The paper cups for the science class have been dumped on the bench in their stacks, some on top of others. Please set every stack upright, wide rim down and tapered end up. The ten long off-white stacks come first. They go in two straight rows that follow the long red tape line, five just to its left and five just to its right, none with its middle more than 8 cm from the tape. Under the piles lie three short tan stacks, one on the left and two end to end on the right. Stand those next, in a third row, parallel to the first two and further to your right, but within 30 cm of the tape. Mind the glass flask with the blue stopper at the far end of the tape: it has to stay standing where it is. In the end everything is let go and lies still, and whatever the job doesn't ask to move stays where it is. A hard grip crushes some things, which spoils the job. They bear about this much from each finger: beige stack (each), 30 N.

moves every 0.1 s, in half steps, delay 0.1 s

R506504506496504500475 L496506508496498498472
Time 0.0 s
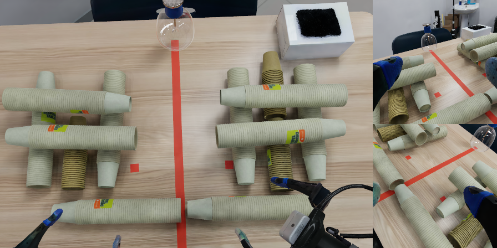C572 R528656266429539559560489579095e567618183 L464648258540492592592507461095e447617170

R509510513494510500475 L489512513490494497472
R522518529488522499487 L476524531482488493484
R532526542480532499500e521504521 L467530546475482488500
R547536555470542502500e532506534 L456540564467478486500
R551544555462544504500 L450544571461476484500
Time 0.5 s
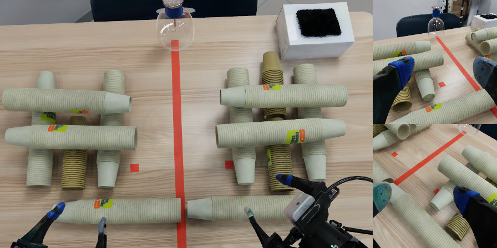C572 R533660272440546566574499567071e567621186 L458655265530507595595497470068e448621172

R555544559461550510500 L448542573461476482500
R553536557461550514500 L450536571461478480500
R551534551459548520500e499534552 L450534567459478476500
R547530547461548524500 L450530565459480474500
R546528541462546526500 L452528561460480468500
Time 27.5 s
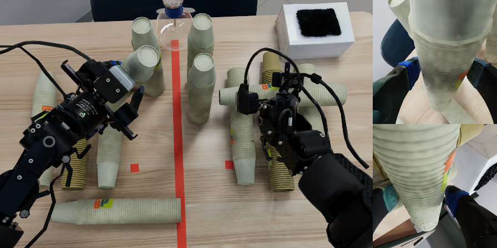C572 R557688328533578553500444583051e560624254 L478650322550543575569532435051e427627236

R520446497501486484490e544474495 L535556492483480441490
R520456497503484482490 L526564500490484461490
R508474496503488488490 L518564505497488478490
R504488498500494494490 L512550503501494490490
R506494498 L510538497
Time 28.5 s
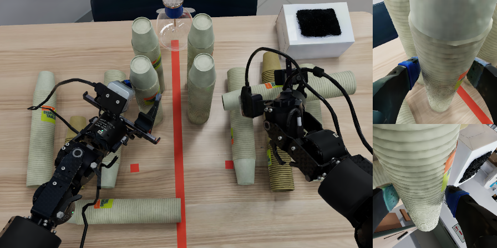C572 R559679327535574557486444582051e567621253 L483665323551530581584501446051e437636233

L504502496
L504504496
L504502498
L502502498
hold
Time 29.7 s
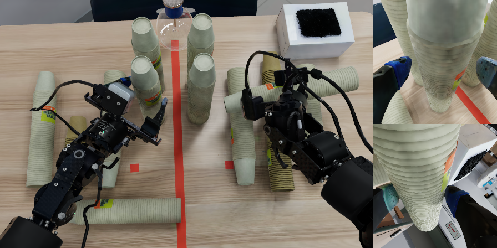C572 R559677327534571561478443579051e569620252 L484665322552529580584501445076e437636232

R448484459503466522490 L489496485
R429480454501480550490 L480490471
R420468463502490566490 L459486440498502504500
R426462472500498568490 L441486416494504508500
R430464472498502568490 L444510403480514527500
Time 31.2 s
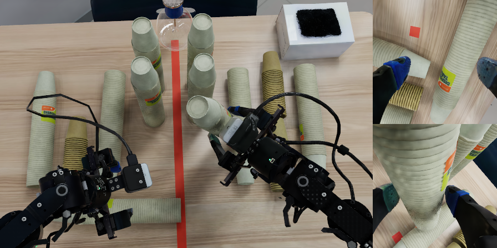C572 R514663304439545565562476574051e580622231 L470685272525596512526506404077e421625228

R466548500484528541490e445558477 L504518464490534525500
R480552507490520525490e449548483 L501510480495522518500
R489550513497514514490 L503506488497514510500e500488526
R497540510500508504490 L502500498500506504500e495482524
R498526504 L498496508
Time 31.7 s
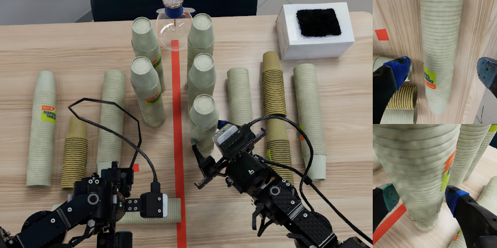C572 R508675304442538572578499563051e570632227 L472690264509600500502500400077e424626232

R496510502 L495494512
R496506498 L498498506
R494504496 L498498506
R496504496 L498498504
R496504498
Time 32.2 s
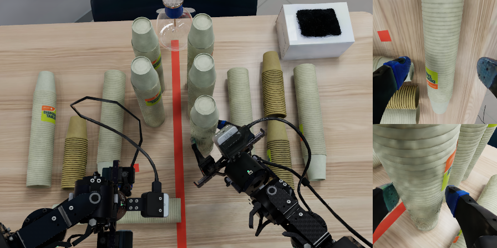C572 R508677305442536573578499562051e568633228 L472689265509600501501501400077e424625234

R496504498
R496504498
R498504496
R498502498
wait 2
R500502498500500500527 L502514500
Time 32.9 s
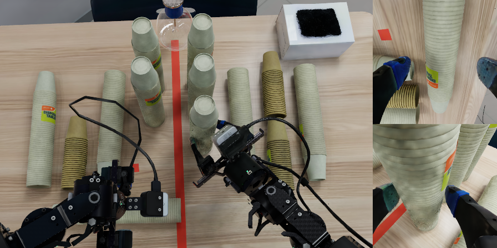C572 R508677305442535573578499562051e568634228 L471689265509600501502501400077e424625234

R500500498500500500527 L504528502
R500498500500500502519 L502554498
R500496504 L510572493
R511490491 L509560488
R521488477 L511540489
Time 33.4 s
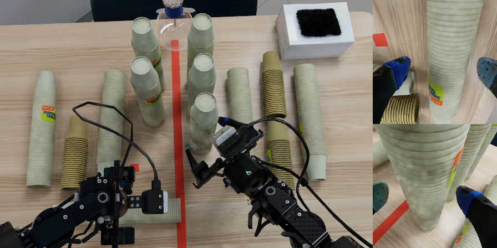C572 R507677304441536573578500563077e569633227 L471699266509600502503502400077e426628234

R545480453498502496490 L508520492498502500463
R564474438496504494490 L504510492498502500463
R565498454479518481494 L502504492498502500476
R560528475464530470500 L500504494498502500490
R546534495455538475500 L500504494498502500490
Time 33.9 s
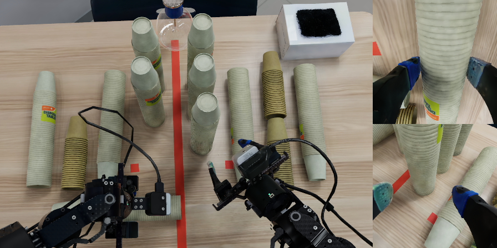C572 R520677293452550572583499556068e577627220 L472702266509600502503502400051e428629234

R544536505455544479500 L502504494498502500490
R537530510455548485500 L502494496
R530528508454548493500 L504484496
R528520508464544496500e461530520 L492468496
R528520506468538494500e459528516 L484456495500498498490
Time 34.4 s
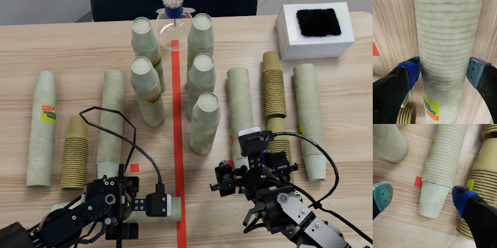C572 R530687292487583554598501521068e573630225 L473701265509600500502500400051e428629234

R518514503478526497500 L472468498
R514506507488516497500 L470482500
R510500507496508498500 L482492501
R504498504e490506497 L494496502
R502498504e492506496 L502496502
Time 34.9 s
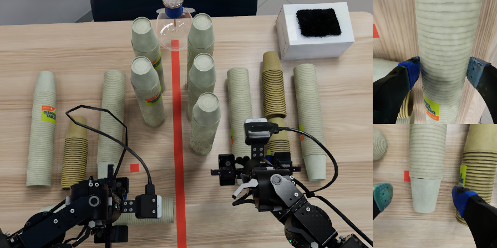C572 R533690292498591542600500504068e568634227 L468696264509600501504500400051e424626232

R502498504 L502496502
hold
L502496502
hold
hold
hold
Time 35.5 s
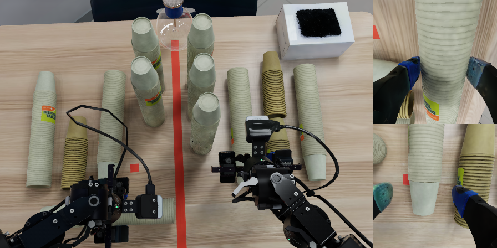C572 R534689293499590543600500503068e566635227 L469696264509600501503500400051e423625232

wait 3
R500514506 L488500497502498498490
R499528510500502500500 L478502495
R497546518 L443504485500492500490
R497558524500504500500e451522507 L419504475498490500490
R499548522e455520507 L392508468500494504490
R499532516 L380510463500498508490
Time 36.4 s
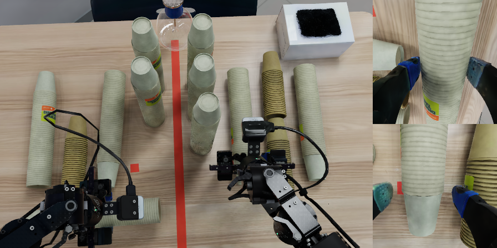C572 R533700295499591542600500502068e561638228 L459695263514599503507502400051e418620228

R503514512500500500472 L410524467495506510490
R501502510502500500472 L441536475493512510490
R500496506502500500484 L479536485496508504490
R500496506502500500490 L501530490498500500490
R500498506502500500490 L504520492
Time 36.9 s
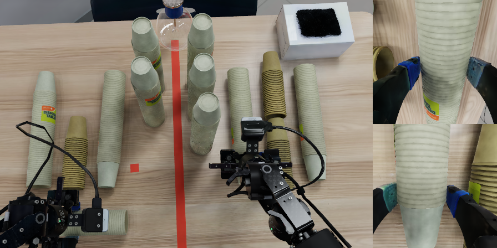C572 R534703296499591541600500502051e558639229 L444700259509600502502501400051e413615223

R500498506502500500490 L502512492
R498488504 L500506494
R496478504e494504494 L498506494
R498470502e498502492 L498506494
R500466502 L498506494
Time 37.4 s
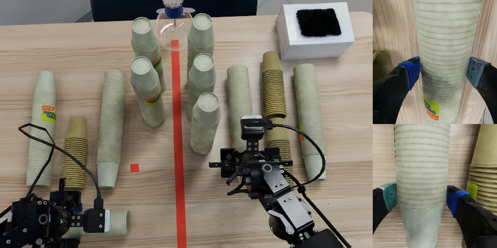C572 R533701297499591541600500502051e558639228 L444701258509600502503501400051e414616224

R504466500 L500504496
R514468501502496500490
R516472501504494498490
R514478499504494498490
R506490496
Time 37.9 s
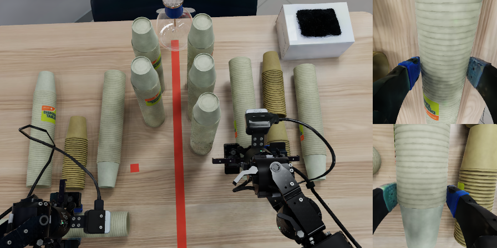C572 R534693297498590543600501504051e561638227 L444702258509600501503501400051e414616224

R504496498e496502494
Re494504496
hold
hold
hold
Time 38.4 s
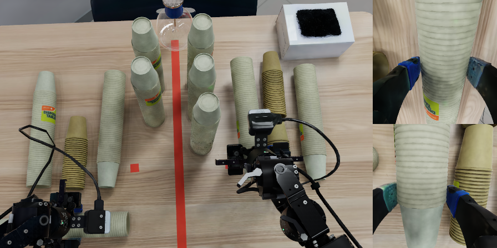C572 R536692297498590544600500505051e561638226 L444702258509600501503501400051e414616224

hold
hold
hold
R506496500500494498490 L500500500500500500528
R512490499502486498490 L500500500500500500528
R534480494504470494490 L500498500500500500519
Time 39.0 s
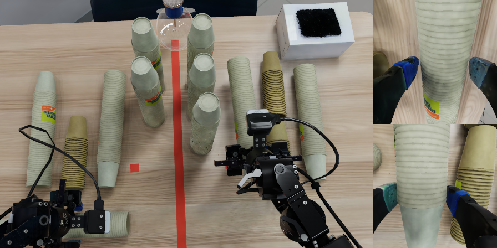C572 R535692297496590543600501509051e563637226 L444702258509600501503501400067e414616223

R555472489507458490490
R579468481511448487490 L498482500
R592468471513440485490 L496466500
R601484458513440487490 L492436502502494500500
R597496454512444493490 L484412505504486502500
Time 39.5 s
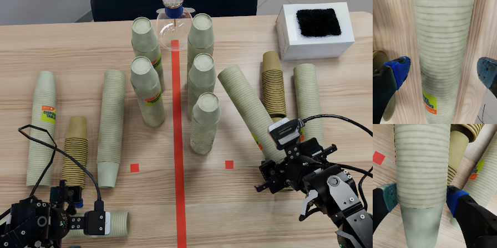C572 R550685292483587547586490551051e579625220 L445698257510600501504500400077e413614223

R588508443508444496490 L469418510504462506500
R588510437506444494490 L457436512503440510500
R578508430502442496490 L453464507499434514500
R572508428498438496490 L458482504493434512500
R566516428488440493490 L462496500491432510500
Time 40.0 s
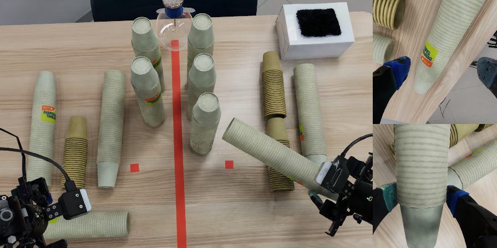C572 R568685278459583539546482587051e589608217 L437684258502600504545502411077e409605219

R560522427483442491490 L460502504491430510500
R553530449483452489490 L464508500492430508500
R551544459479460487490 L468510500492430506500
R532556474483478491490 L472510498492430502500
R517558487486492495490 L474510496490430499500
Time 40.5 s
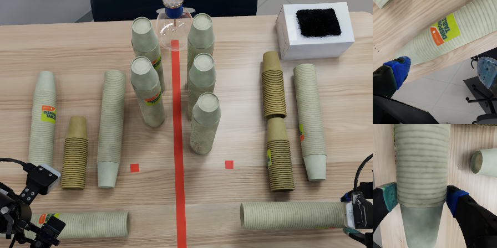C572 R581694262457590504499495600051e589610222 L427685259495600496589503455077e409605219

R506546496494498500490 L474510494490430497500
R504534502 L476512495492430498500
R504516502 L476512495494430496500
R504504500 L478512495494430494500e507522482
Re504490508 L478512495494430492500e509528479
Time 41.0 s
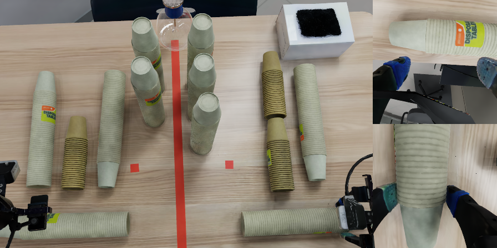C572 R582703260458591499497500600051e584618228 L420687258502599489599500517077e410608219

Re506490508 L487518483493428488500
R508500498 L489520477491430481500
R508500498 L487516487493432482500
R504500500 L493516484493430476500
L501516484494432470500
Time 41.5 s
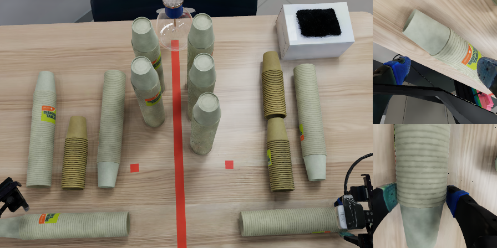C572 R581703261457590499497500600051e584617229 L414689258519598493569492571077e413615214

L503512486494432468500
L505508488496434466500
L504504492498438466500
L505504490498442466500
L506502494500458474500
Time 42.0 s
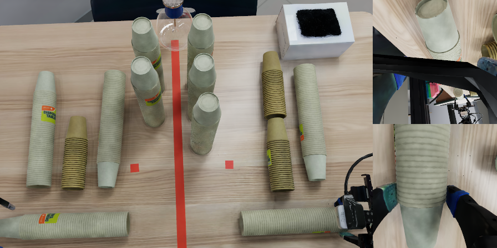C572 R581703261457590499497500600051e584617229 L413690256545589508517483597077e418623210

L506502496501472482500
Re504492506 L504500500503488490500
Re504492506 L504500500500496496500
L504498502
L502498504
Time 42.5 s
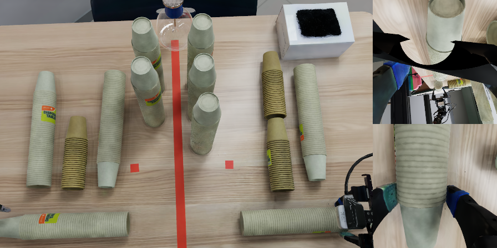C572 R582703261458591499497500600051e584616230 L413691254551584516498483598077e421626210

L502498502
L502498504
L502498504
hold
hold
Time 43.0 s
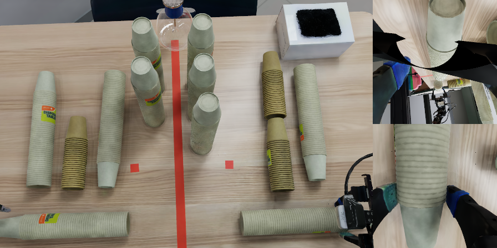C572 R581703261457590499497500600051e584616230 L414691254551584516498483599077e421626210

R502500500500500500528 L510510505
R502498500500500498528 L520522507
R500498500500500498519 L533544512502500498500
L543560513
R506486500 L537550512e541538526
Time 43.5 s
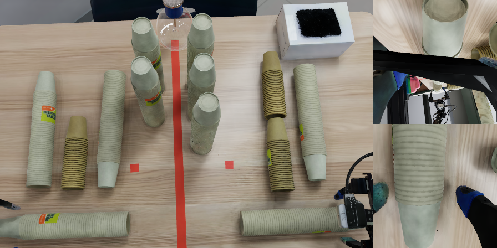C572 R582703261458591500497499600077e585615229 L418696256552584517497482598077e423629211

R514472501 L527534510e537532524
R528446502502502498500 L517514513502498496462
R534428502504502498500 L510506507500498498462
R533438510511518489500 L500500502500500500476
R525458516515534481500 L500500500500500500489
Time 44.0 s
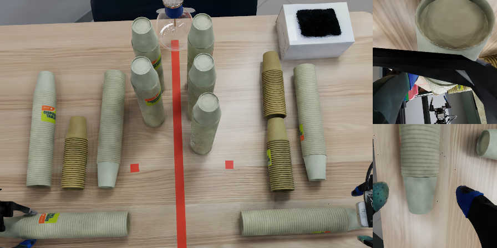C572 R588692263460592505501495600077e589607227 L422702257553583517497482598051e429634215

R510482505505542478500 L498502500500500502489
R504494502497546480500 L498502500500500502489
R496500500489548483500 L500494498e508506500
R496500500485548483500 L500484498498500500490e506504494
R494498500483546485500 L502470502502502500490
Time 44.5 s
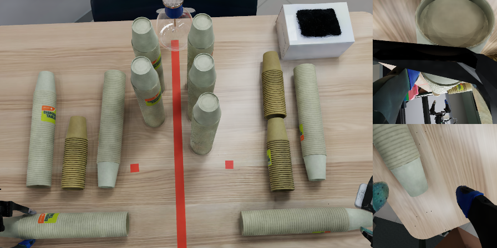C572 R592688266483597517541491591077e592596222 L422701257552584517497482598051e429634214

R492496498481546487500 L502462502506506502490
R492496500479550489500 L502466504514512507490
R488496503481554491500 L504474506517516509490
R482498501482558495500 L506482504514512509490
R482498497482562497500 L504490502510508507490
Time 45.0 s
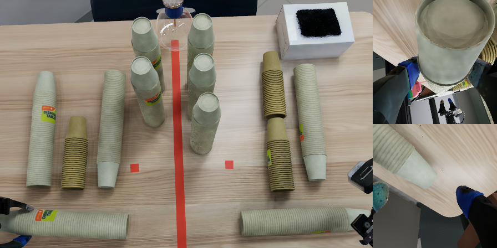C572 R592688264500600502578498562077e592599223 L423694259549585520506474596051e430634209

R484500497484564501500 L504496500506504502490
R484500497488564505500 L504498498
R490502495488566505500
R490502495488566507500
R486502495489566509500
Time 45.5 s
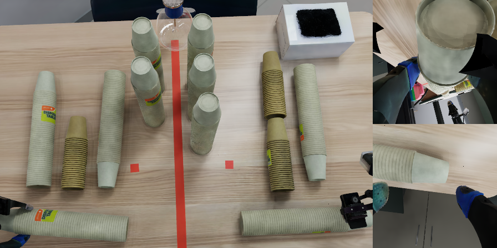C572 R590688263496599490600505508077e590604224 L423693260548585521509471595051e430634208

R488502495489566509500
R488504493489566513500
R486506491491566516500e483546477
R485506489491566517500
R485506489489566519500
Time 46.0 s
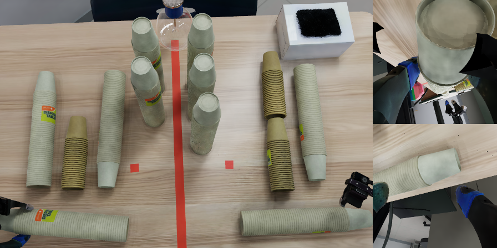C572 R587688263480598490586512450077e588611222 L423693260548585522509471595051e430634208

R486506493489566521500
R484504495491566523500
R482504493491566523500
R484502493490564525500
R484502493490560525500
